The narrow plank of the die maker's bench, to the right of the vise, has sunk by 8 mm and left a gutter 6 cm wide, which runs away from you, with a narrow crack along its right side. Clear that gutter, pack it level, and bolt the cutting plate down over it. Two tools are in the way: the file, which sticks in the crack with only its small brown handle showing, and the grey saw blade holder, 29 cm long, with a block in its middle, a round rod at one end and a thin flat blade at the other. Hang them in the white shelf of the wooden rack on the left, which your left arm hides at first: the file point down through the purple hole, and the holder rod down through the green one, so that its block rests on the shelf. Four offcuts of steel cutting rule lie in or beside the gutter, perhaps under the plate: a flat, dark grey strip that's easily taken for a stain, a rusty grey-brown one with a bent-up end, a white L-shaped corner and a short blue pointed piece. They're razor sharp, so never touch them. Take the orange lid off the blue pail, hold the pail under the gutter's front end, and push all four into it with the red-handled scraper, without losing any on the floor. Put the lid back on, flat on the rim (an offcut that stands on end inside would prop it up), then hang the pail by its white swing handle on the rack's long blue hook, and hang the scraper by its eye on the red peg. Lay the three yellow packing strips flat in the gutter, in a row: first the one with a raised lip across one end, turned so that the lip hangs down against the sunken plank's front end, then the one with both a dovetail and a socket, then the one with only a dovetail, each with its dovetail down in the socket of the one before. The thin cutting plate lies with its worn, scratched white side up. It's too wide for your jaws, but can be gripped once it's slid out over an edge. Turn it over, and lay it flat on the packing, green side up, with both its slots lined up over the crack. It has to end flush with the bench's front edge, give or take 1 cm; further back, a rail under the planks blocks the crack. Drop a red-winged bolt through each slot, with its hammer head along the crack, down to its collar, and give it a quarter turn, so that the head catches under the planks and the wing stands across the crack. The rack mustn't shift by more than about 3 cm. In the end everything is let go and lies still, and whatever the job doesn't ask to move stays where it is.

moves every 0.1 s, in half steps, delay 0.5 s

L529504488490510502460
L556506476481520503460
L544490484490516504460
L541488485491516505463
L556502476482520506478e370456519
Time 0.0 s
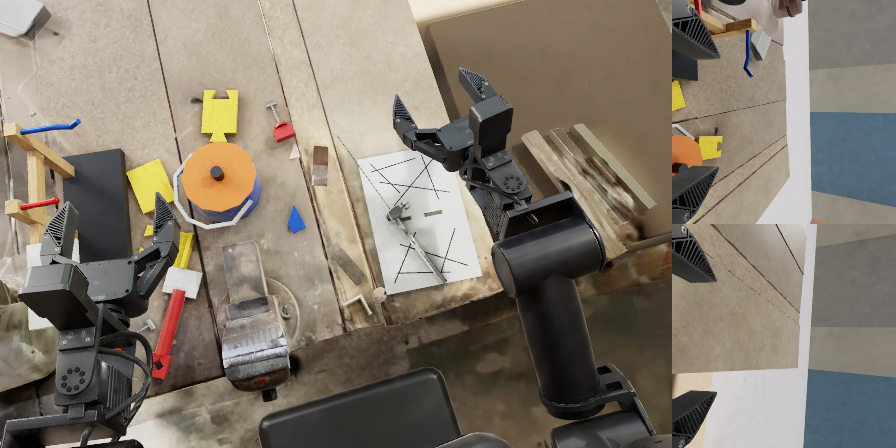C576 R537700359462529588592497540103e587693222 L434669303489530595599500512104e453694182

L534506477480514507488e365448521
L546504469478518506500e374444536
L558504460475522507500e368430531
L562506457475522507500e369420523
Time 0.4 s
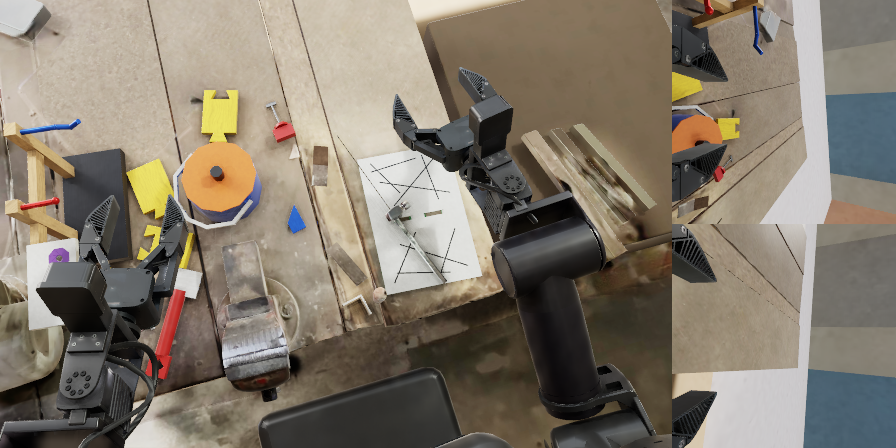C576 R537700359462529588592497540103e587693222 L447670299502539592600502497058e447692186

L564516456473522508500e377416518
L560526460475520509500e401420519
L556526471481518509500
L535514484491512505500
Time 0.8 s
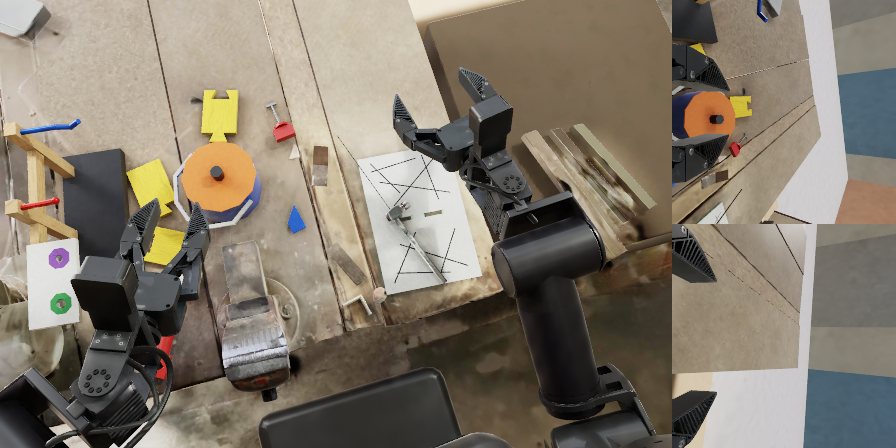C576 R537700359462529588592497540103e587693222 L454672297508546588599503489046e434687188

L537512485492510503500
L551520478490512504500e473466523
L564524473488516503500e475464533
L536514482492510503500
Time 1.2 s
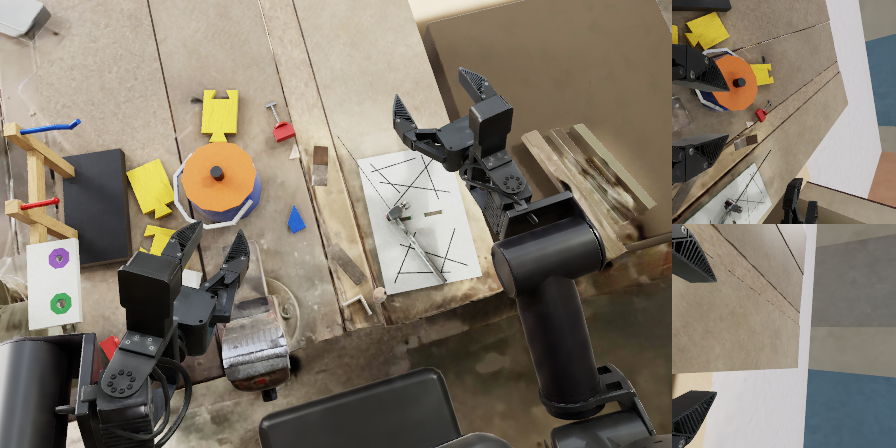C576 R537700359462529588592497540103e587693222 L468675289519560578597503474046e415675192

L539514486495508502500
L550524480492508503500
L568530472488512502500e506492537
L544516484493508501500e492482525
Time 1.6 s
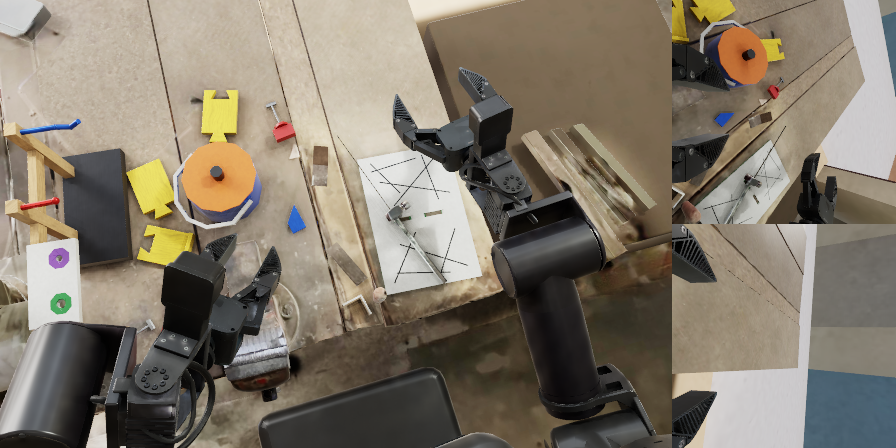C576 R537700359462529588592497540103e587693222 L479679284525567570593503465046e411669197

L535518484497508503500
L547528481497508503500
L564536473493508501500
L543522481494506500500e502494520
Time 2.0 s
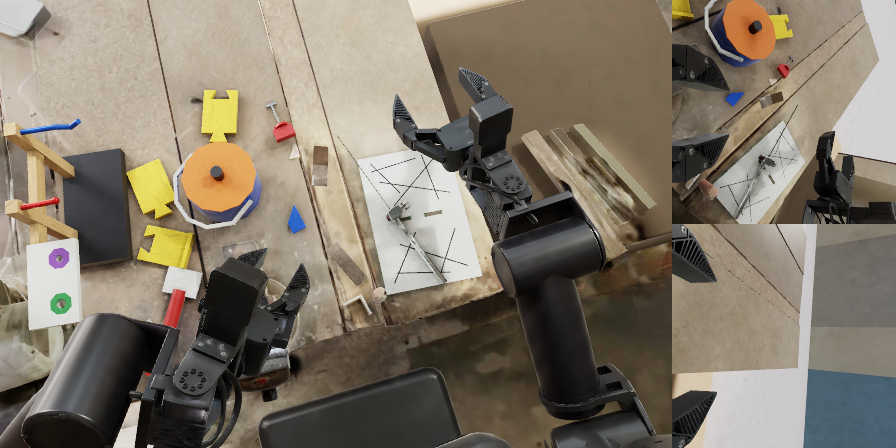C576 R537700359462529588592497540103e587693222 L488683280527570566592502460046e411668201

L539522484496506498500e499490517
L539532484498504504500
L555538473495506502500
L542528479496504498500
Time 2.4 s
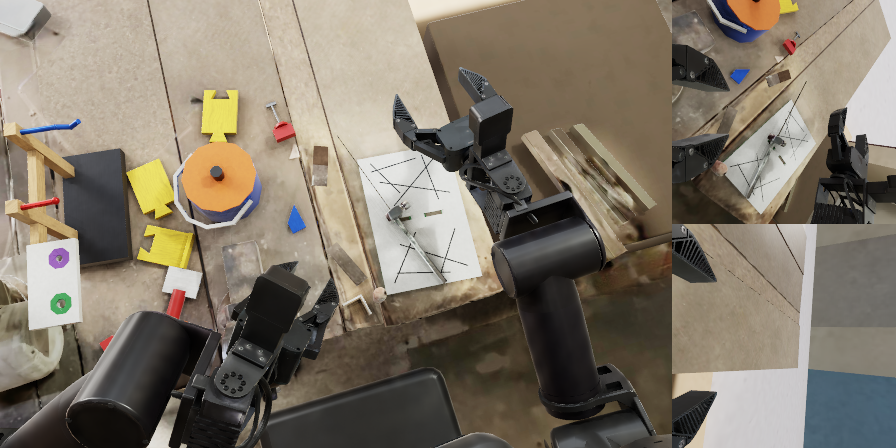C576 R537700359462529588592497540103e587693222 L498689276529574561589502455046e413668207

L532524485e505500509
L528524486498502499500e502496512
L523522486
L522518490
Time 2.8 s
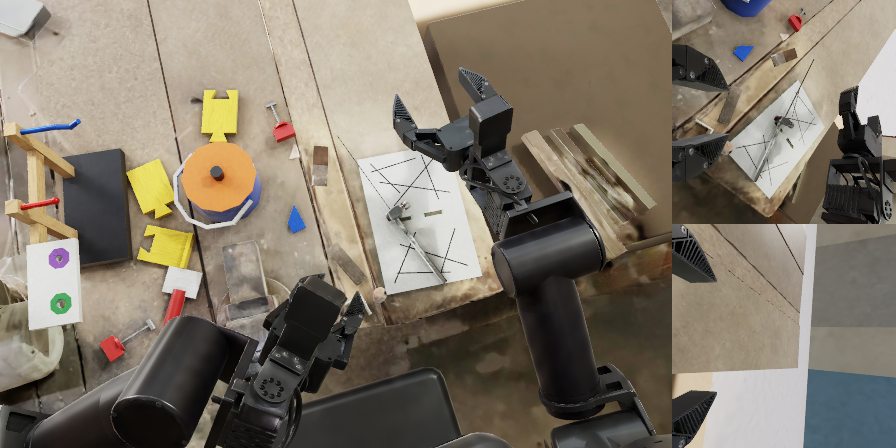C576 R537700359462529588592497540103e587693222 L507695272531575558588501452046e416670210

L519516491497500501500
L515514491e502494512
L514512493e495490511
L508510497
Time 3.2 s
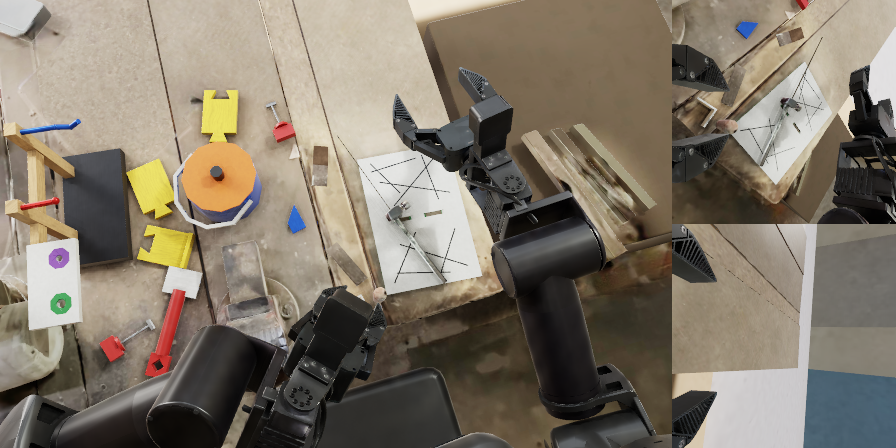C576 R537700359462529588592497540103e587693222 L512699270532575557587501451046e419672211

L509510495
L511510494498502499500
L509508495
L503504499
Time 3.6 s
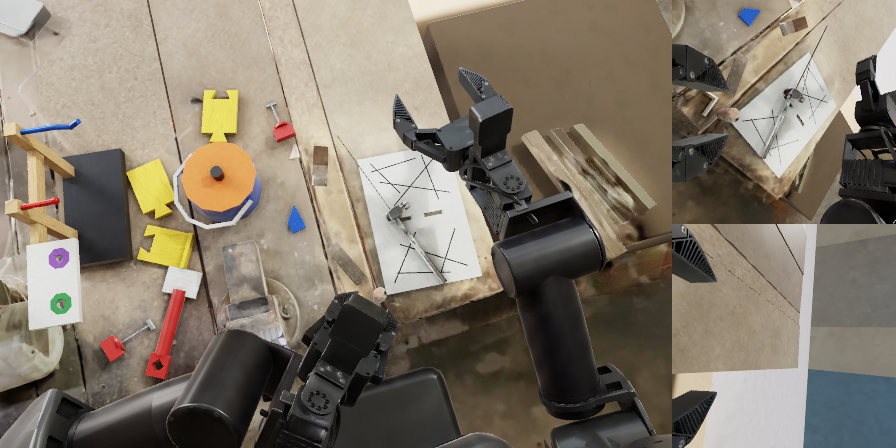C576 R537700359462529588592497540103e587693222 L516702269532576557587500451046e421673212

Le493492506
Le493492506
hold
hold
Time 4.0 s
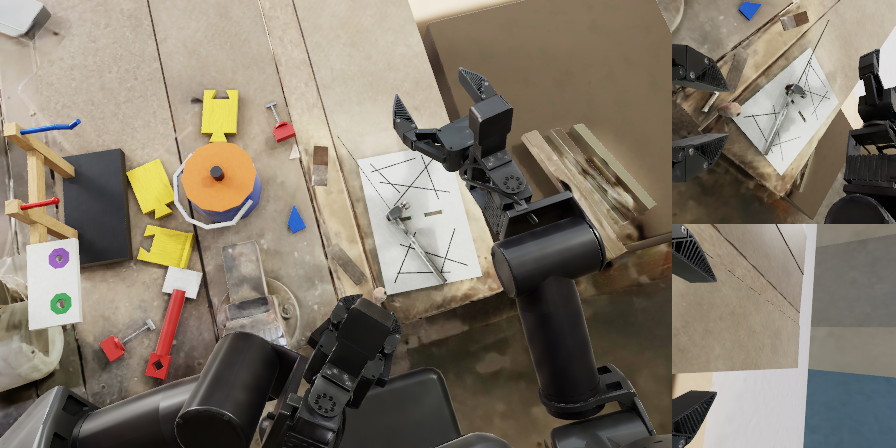C576 R537700359462529588592497540103e587693222 L517703268532576556587500450046e421673213

hold
hold
L503516512
L508530523
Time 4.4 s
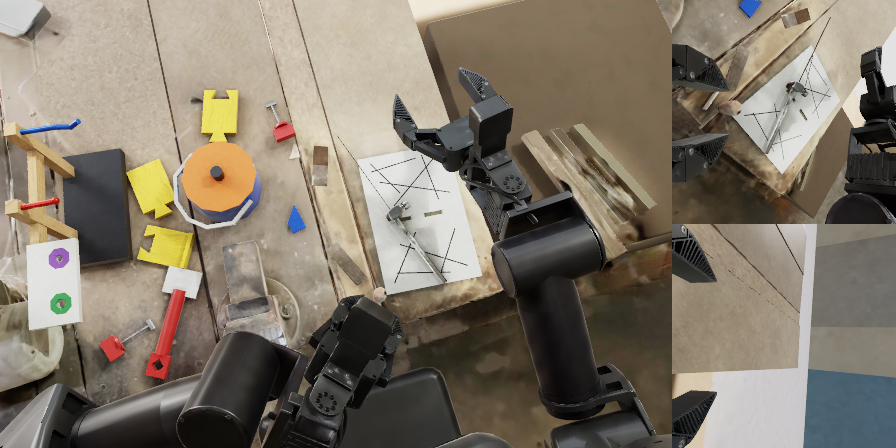C576 R537700359462529588592497540103e587693222 L517703268532577556587500450046e421672214

L509534521
L509528515
L508522512
L507518509
L506514507
L507514505
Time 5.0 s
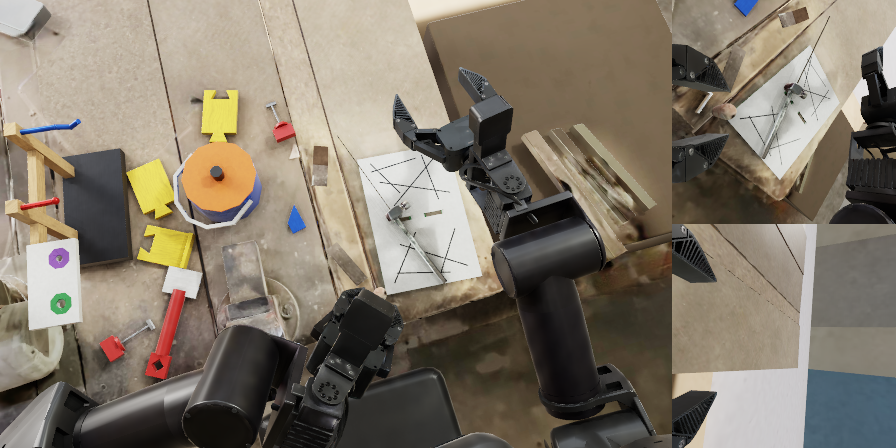C576 R537700359462529588592497540103e587693222 L518707271532576556587500450046e421673214

L507514505
L507514505
L506514507
L503510503500500500460
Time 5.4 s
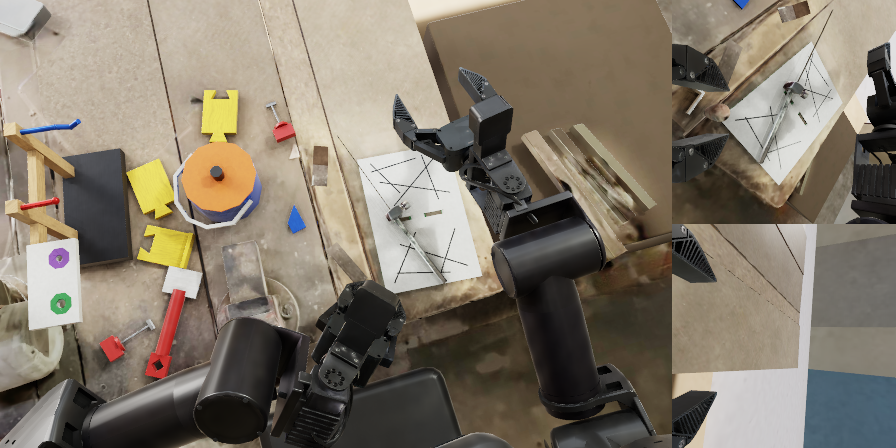C576 R537700359462529588592497540103e587693222 L519711274532576556587500450046e423674214

L503504499500500500460
L502502496500500500465
L501502498500500500482
L501502498498500499482
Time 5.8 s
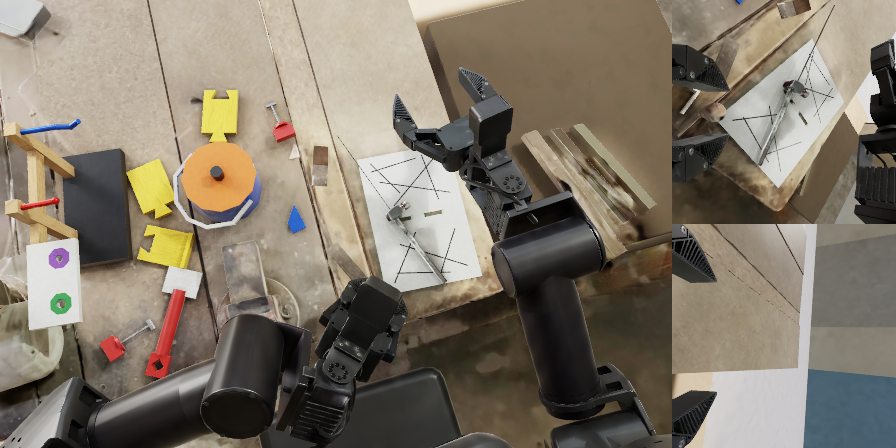C576 R537700359462529588592497540103e587693222 L520713276532576556587500450046e424674214

L501502498498500499482
hold
hold
hold
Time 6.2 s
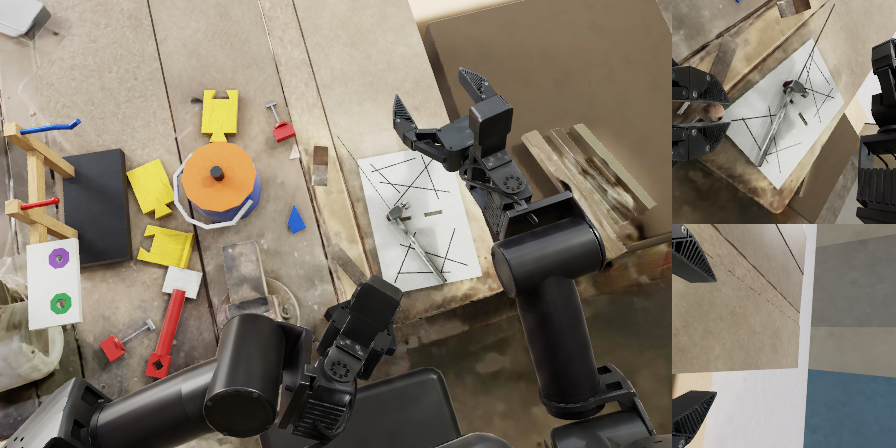C576 R537700359462529588592497540103e587693222 L521714276532576556587500450019e424675214

hold
R500504470491496496460 L501480498
R500510439484494491460 L501460498
R501506431485494489460 L501446507
R502510429482492490460e551490491 L501444509
R500508428481492490469e554488497 L501444507
R505506431484492487480 L501444507
R500504433485492489491 L501434507
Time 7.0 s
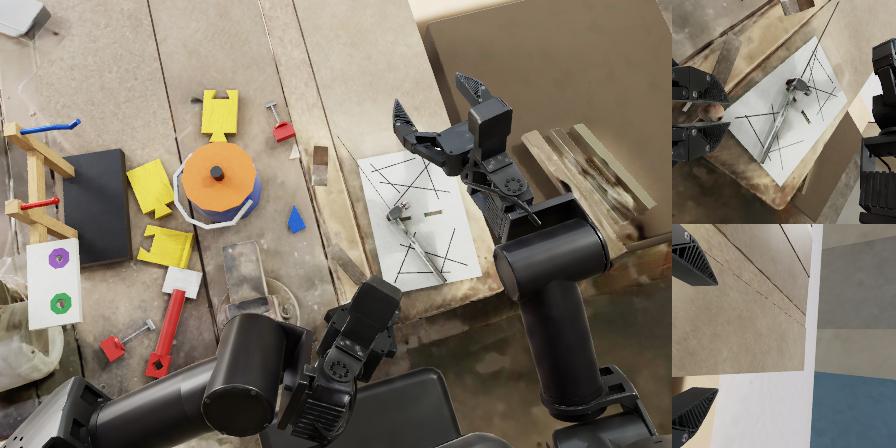C576 R537701353461535585591497542081e590693221 L521711274532577554587499450019e424674216

R502508434482494490500 L501424509e492448555
R501506435482494490500 L502418512e488434560
R502500460492496494500e513496505 L498442510506500502490
R499498461492496494500e510496507 L494444508
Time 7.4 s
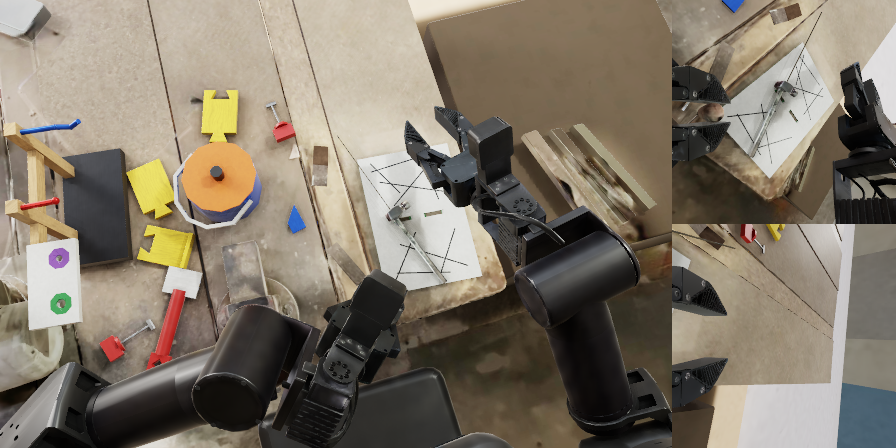C576 R537703340460548578588497547042e596691219 L521702274532577554587499450019e424671220

R506508444485496489500 L495434502e487436540
R500502437484494491500 L493418510e481414546
R497496462491496496500 L491442511507500503490
R516502468491498490500e555474539 L473450512506496502490
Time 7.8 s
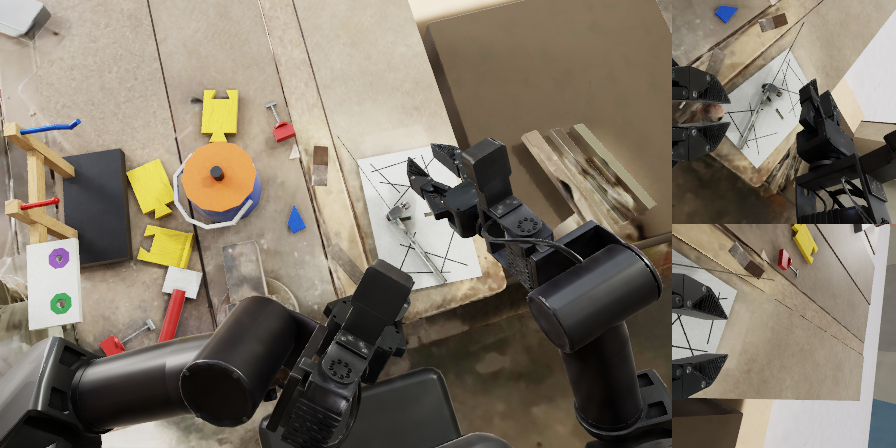C576 R536705326460560569585497552037e598691218 L521688275532577555587499451019e423661230

R515508454486496487500 L457448508502492501490e460432498
R512510440481494488500 L448436515504490502490e451416492
R511506459487496490500e548470529 L461456514505494504490
R510508456487496490500e553466524 L459462515506492500490
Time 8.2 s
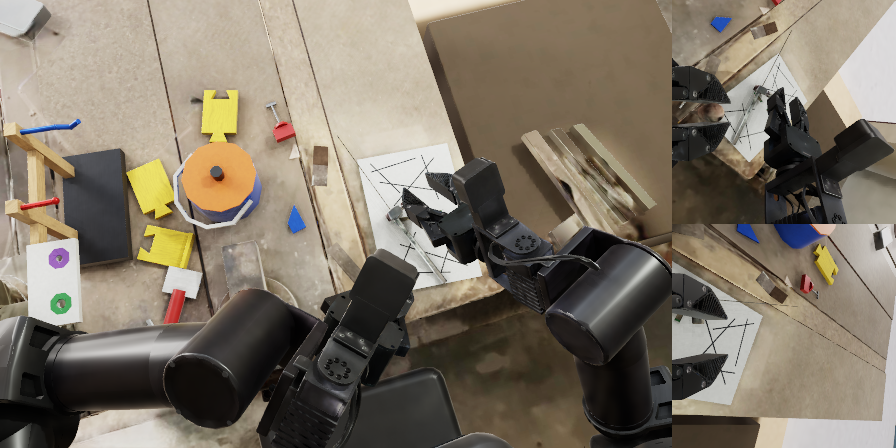C576 R535707315460568561583499556037e600690221 L520677275533577554587498450019e421652235

R507514442485494489500 L446462510504490500490e452440465
R505516437483494489500 L434456511504488502490e443426454
R503510458488496493500e554452525 L447466512505492504490
R502506486495496496500e548456520 L450468511504492502490
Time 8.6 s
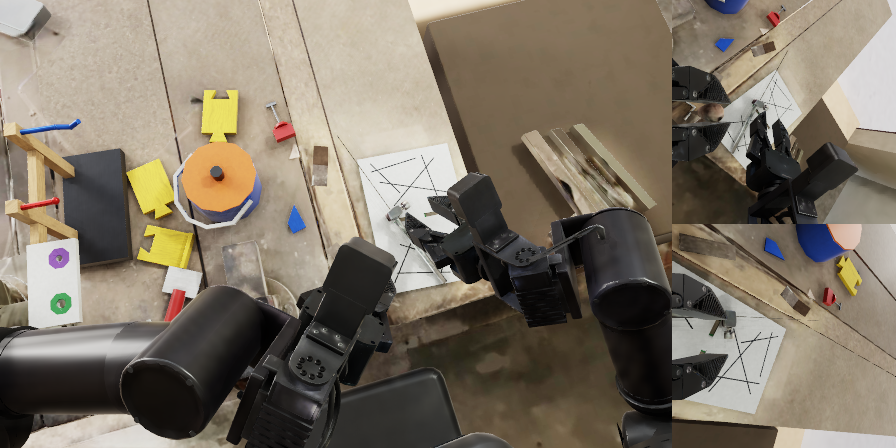C576 R536708304463577552581499558037e610684228 L512667276529577556589499454019e413638234

R505502498 L441466510502490501490
L431460514504488502490e459442437
Re521478507 L451472512504492502490e469446450
Re525474508 L442470514506490502490
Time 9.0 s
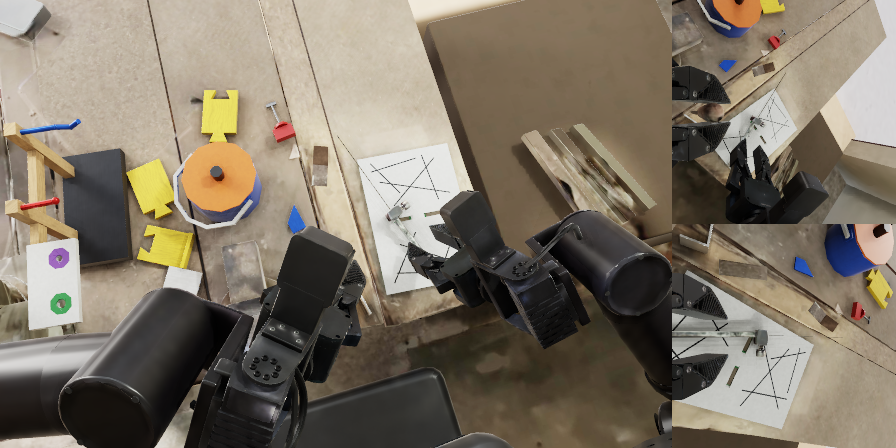C576 R537710293466584543579501561037e619678232 L503661277526577558592499460019e405629228

L437470510502490501490
L427466515504488502490
L450474511504490502490
Re513486505 L449476509502490501490e486478455
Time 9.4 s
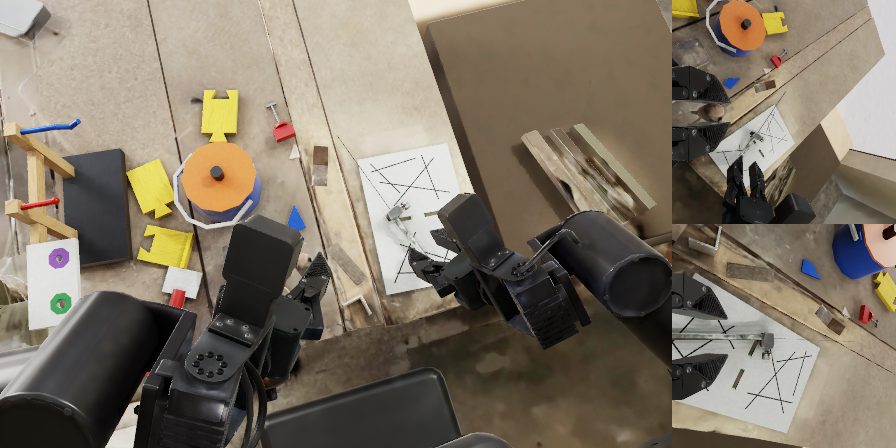C576 R537710293466584542579501562037e624673234 L492655278523577560594499465019e399622219

Re513484505 L438474508502490501490e486478446
L421470512504488502490
L446480510502492501490
L446480510502490501490
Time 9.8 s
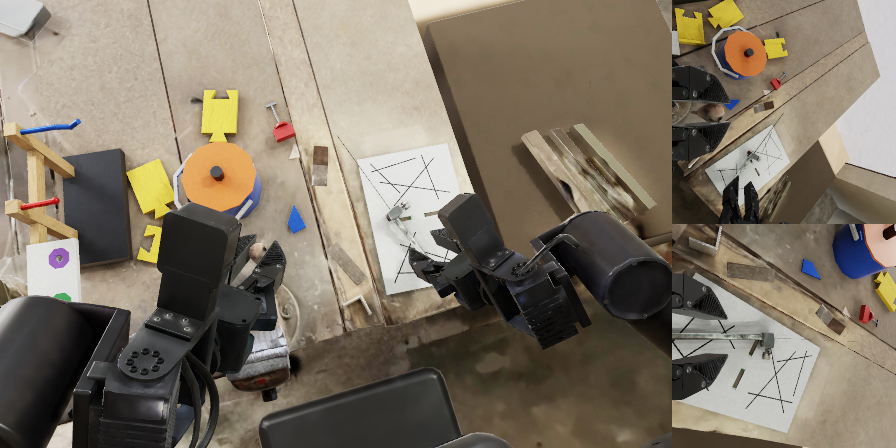C576 R537710293467584542579500562037e626670235 L481650280519577561596500470019e395617209

L438478508502490501490
L425474512502488501490
L447480508502492501490
L447482508502492501490
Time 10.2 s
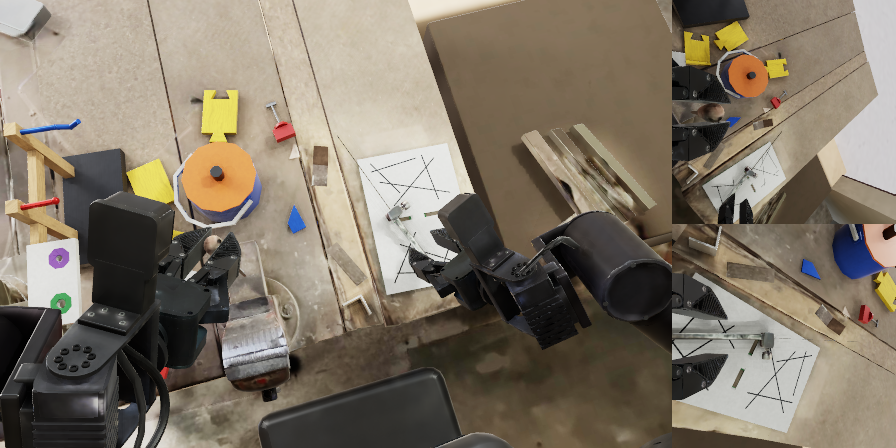C576 R537710293467584542578500562037e628669236 L471647281516577562597500475019e393615201

Re507490503 L436482508502490501490
Re507490503 L424478511502488501490
L447484508502492501490
L447484508502490501490
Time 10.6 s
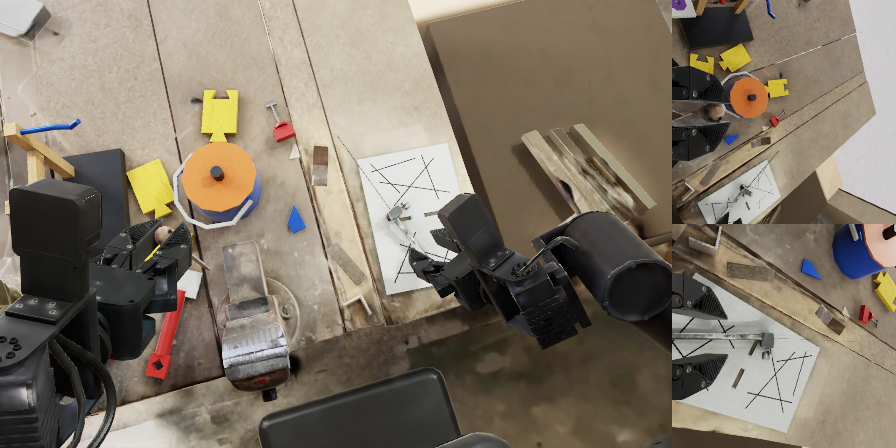C576 R537710293467584542578500562037e628668236 L458643282512577563598500482019e391614193

L436486508502490501490
L424482511502488501490
L445486507502492501490
L447488508502492501490
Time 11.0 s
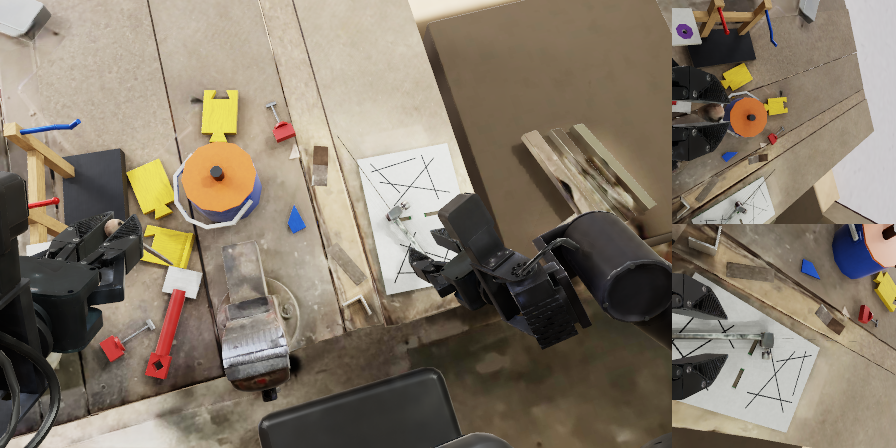C576 R537710293467584542578500562037e629667237 L447641283509577563599500487019e391614189

L434490507502490501490
L423488509502488501490
L446490505502492501490
L452490506502492501490
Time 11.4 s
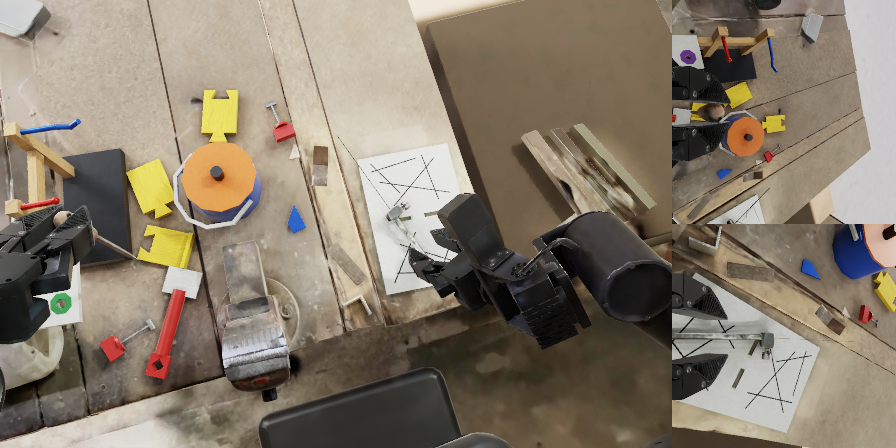C576 R537710293467584542578500562037e629667237 L434638285505577564600499493019e391614185

L449492507502492501490
L449492507502492501490
L459494504
L468494504499496502490
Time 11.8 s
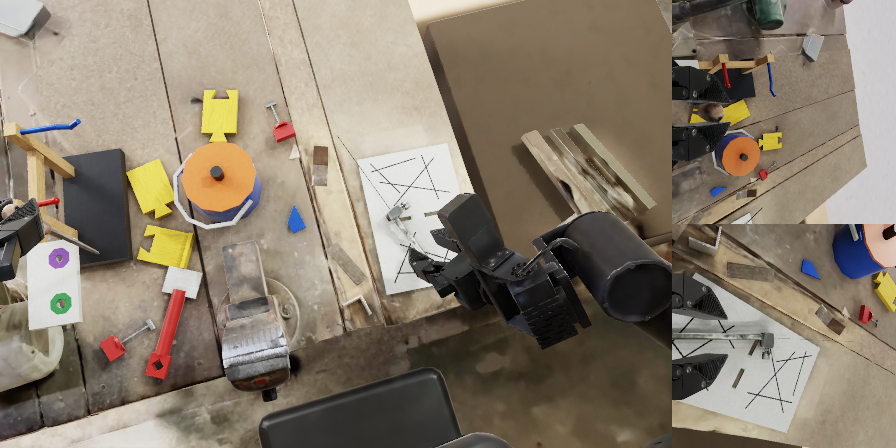C576 R537710293467584542578500562037e629667237 L422637286501577564600499499019e391614183

L472494504
L488496503502498501490
L490500502
L488502502
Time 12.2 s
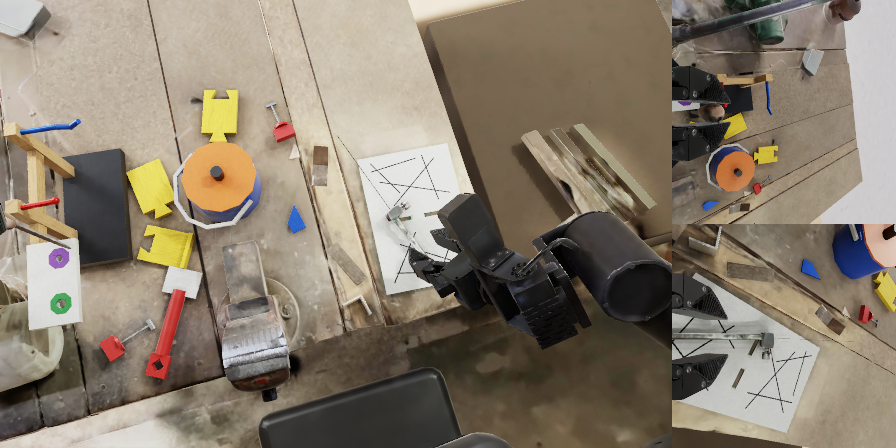C576 R537710293467584542578500562037e629667237 L413636287498576565600499503019e391614182

L489508500499498502490
L494512500
L496514500
L496514498
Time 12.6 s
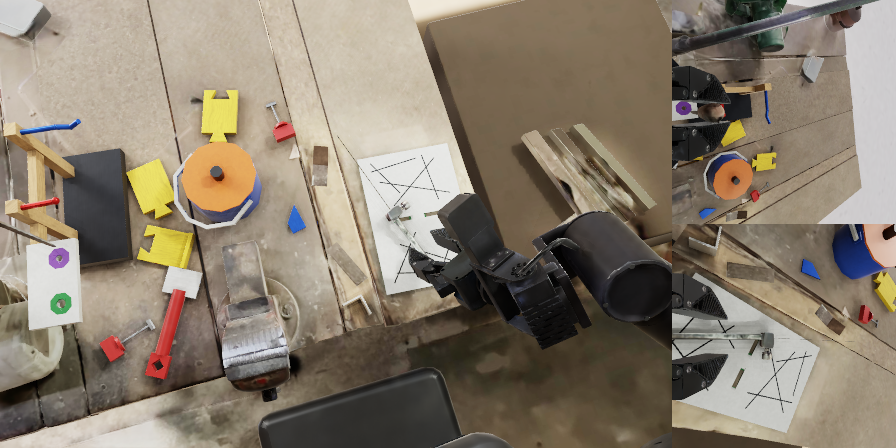C576 R537710293467584542578500562037e629667237 L410636288497576565600499505019e391614182

L496508498
L496504498
hold
hold
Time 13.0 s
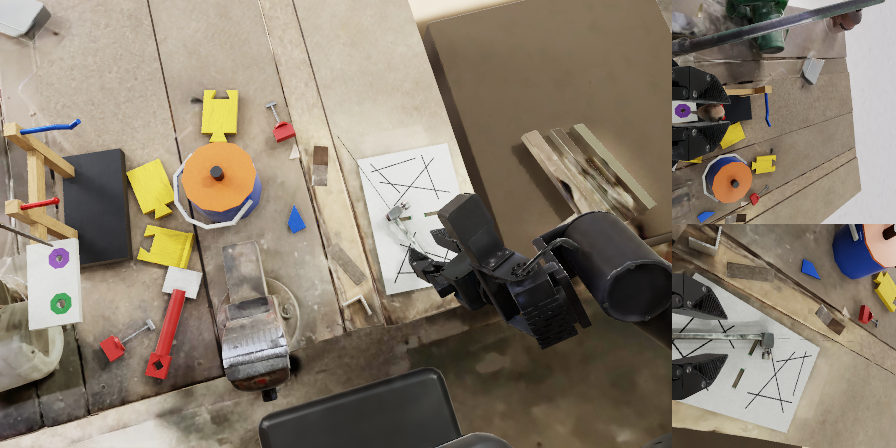C576 R537710293467584542578500562037e629667237 L409638288497576565600500506019e391614182

hold
L499504497
L499508491
L499508491
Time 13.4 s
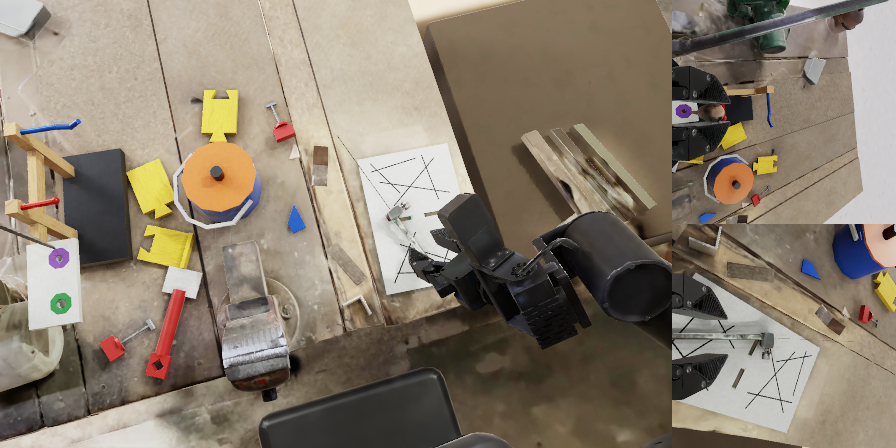C576 R537710293467584542578500562037e629667237 L409639288497576564600500506019e391614181

L498508490
L498508488
L498508490
L498504495
hold
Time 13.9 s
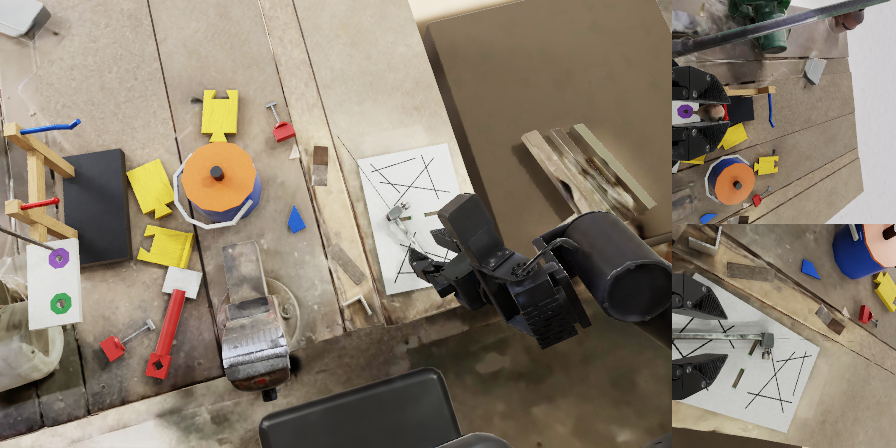C576 R537710293467584542578500562037e629667237 L409640286496576565600500506019e391615179

L500504500
L500508500
L500514500
L500514500
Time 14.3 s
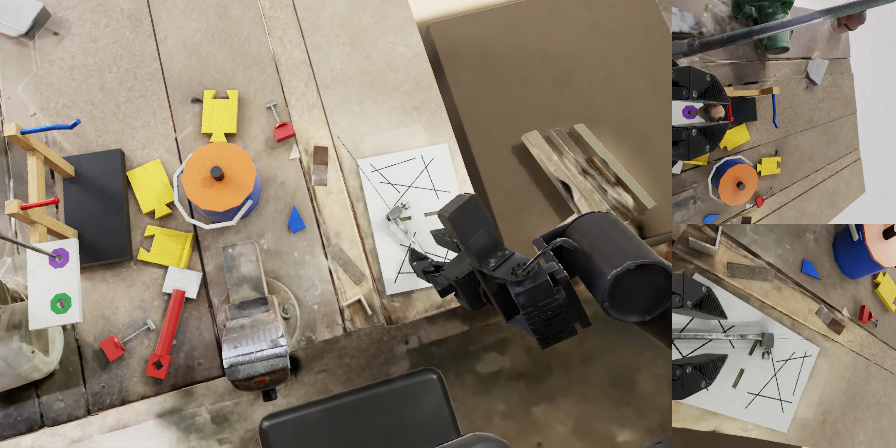C576 R537710293467584542578500562037e629667237 L409641285496576565600500506019e391615177

L498516499
L498516499
L499514497
L501508498
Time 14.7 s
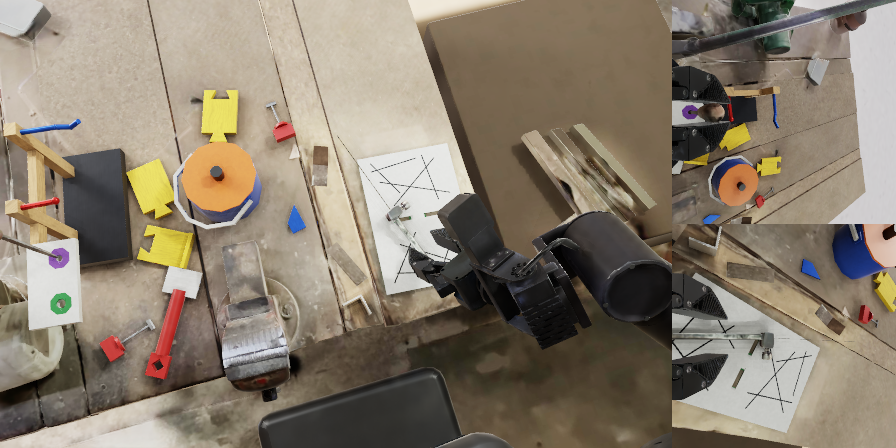C576 R537710293467584542578500562037e629667237 L409642285496576565600500506019e391615176

hold
hold
hold
L500526500
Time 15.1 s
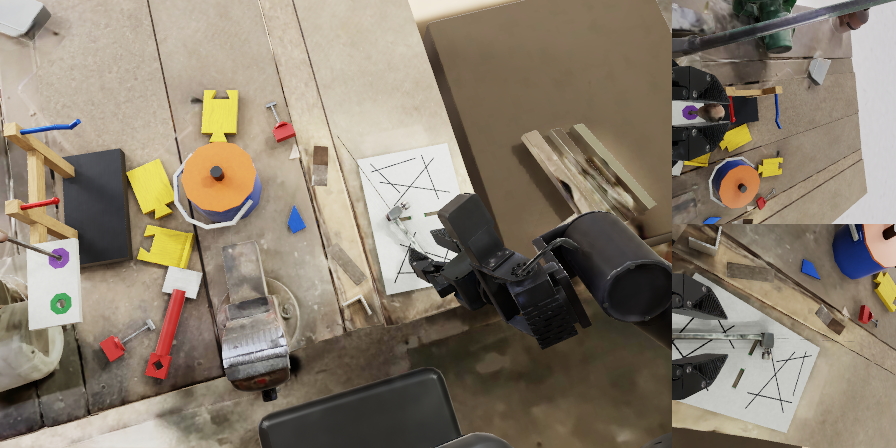C576 R537710293467584542578500562037e629667237 L409645285496576565600500506019e391615175

L500550500
L500566496
L500566494
L500566494
L502566494
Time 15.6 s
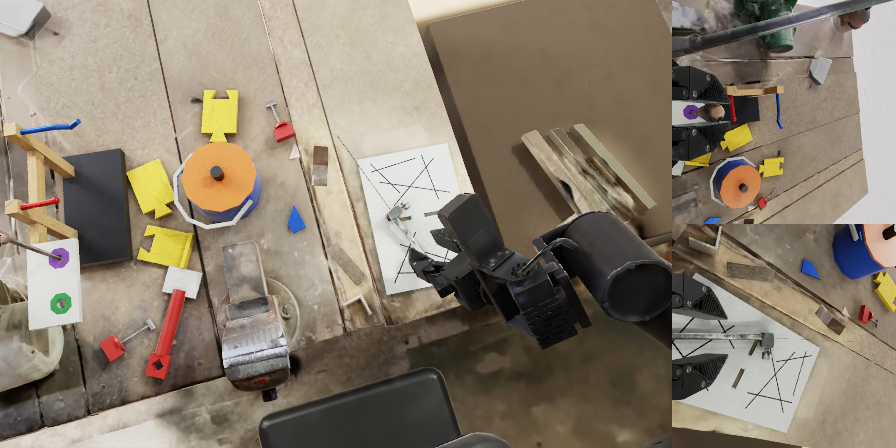C576 R537710293467584542578500562037e629667237 L409646285496576565600500506019e392616173

L502562494
L502554494
L500542494
L502524496
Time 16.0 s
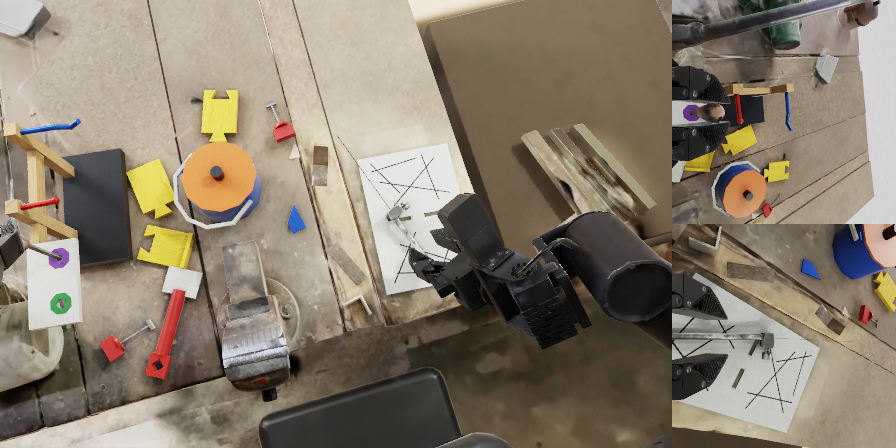C576 R537710293467584542578500562037e629667237 L409657285496576565600500506019e392616169

L501520498
L500520500
L502522496
L501514498
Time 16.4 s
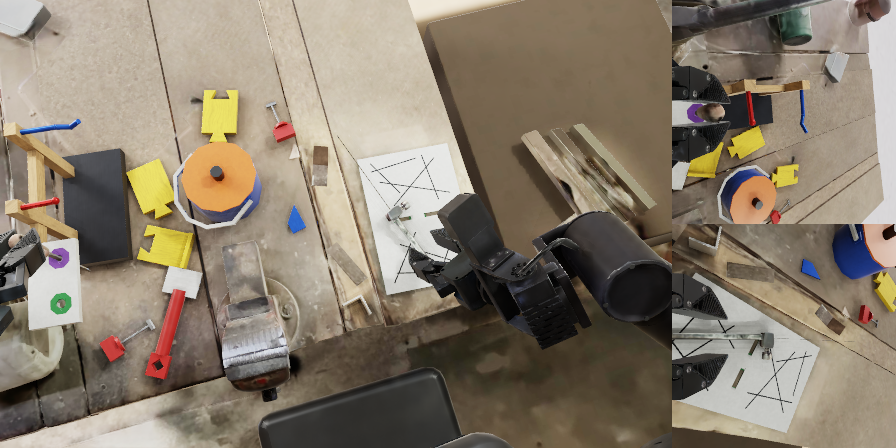C576 R537710293467584542578500562037e629667237 L409669285496576565600500506019e393617166

L499512497
L498512499
L501516498
L501518498
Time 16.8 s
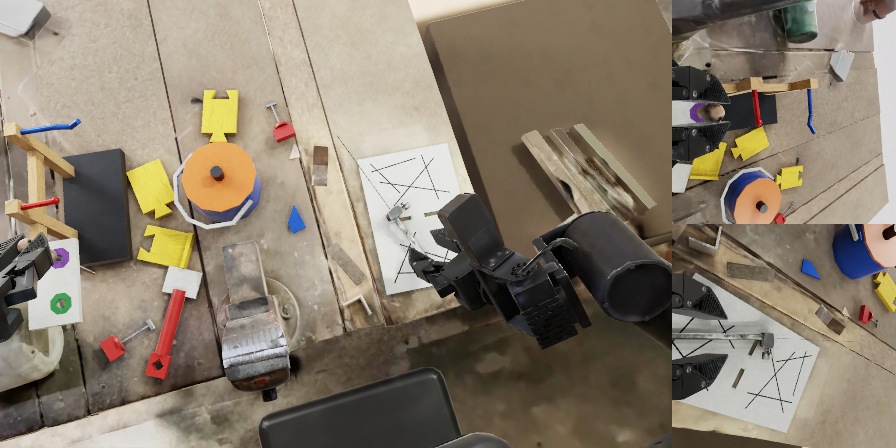C576 R537710293467584542578500562037e629667237 L409672285496576565600500506019e393617166

L501512498
L501506498500500500527
L500502500500500500527
L500502500500500500523
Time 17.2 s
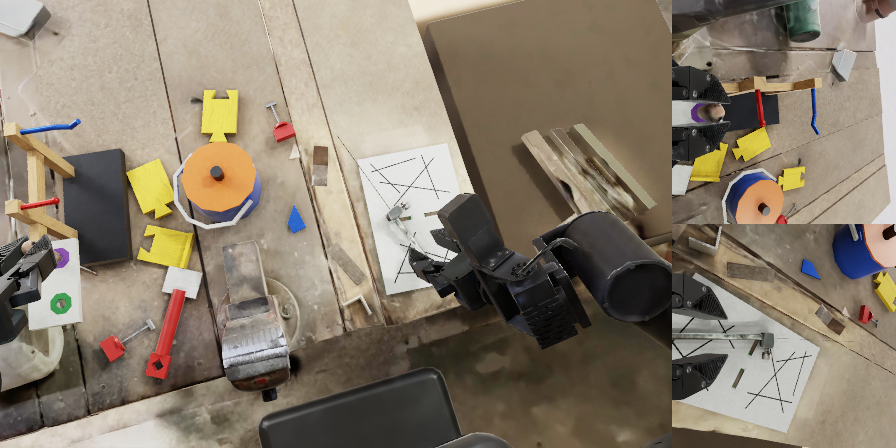C576 R537710293467584542578500562037e629667237 L409675285496576565600500506019e393618165

L500500500500500500509
hold
hold
hold
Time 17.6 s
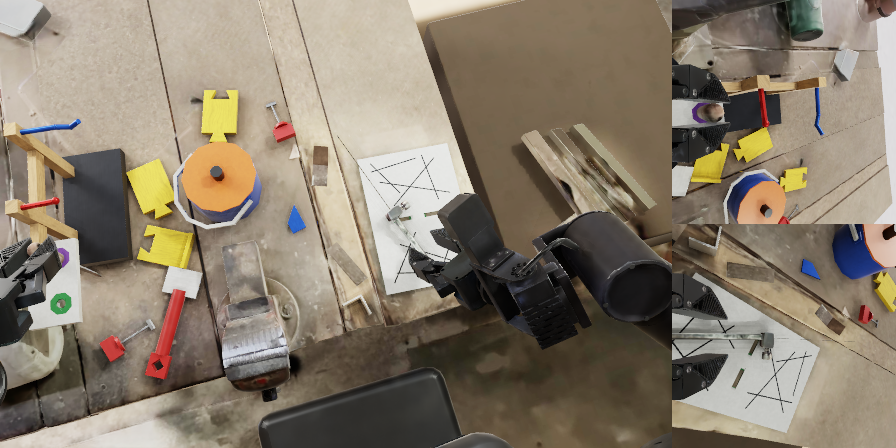C576 R537710293467584542578500562037e629667237 L409676285496576565600500506036e393618165

hold
hold
hold
hold
